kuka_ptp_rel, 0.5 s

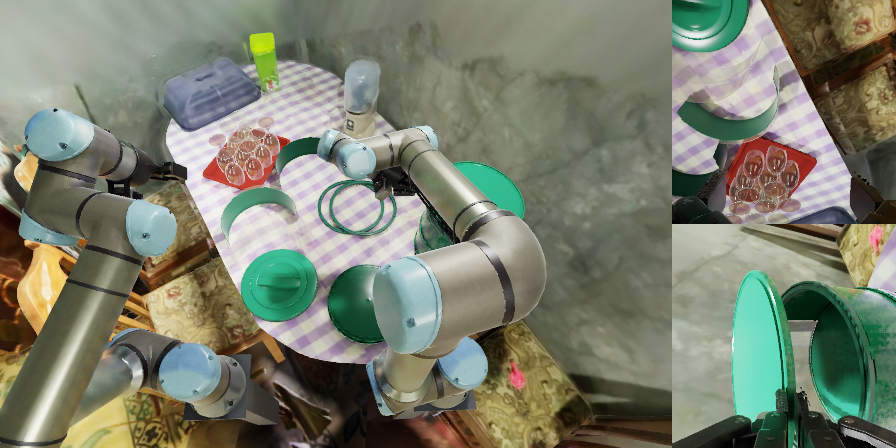R joints 103 -85 102 -73 -146 40, 417 -293 306, -12 -88 -47, 6 46 -88, 7. L joints 72 -126 112 -104 -83 -16, 377 358 429, 48 -1 -88, -1 100 -1, 88. Camera -164 -33 1039, 55 0 -83, -3 -100 -2

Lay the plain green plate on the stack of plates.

R: PTP_REL {A1 11.10, A2 1.74, A3 -3.86, A4 12.88, A5 7.33, A6 13.64}
R: GRIP(0.0)
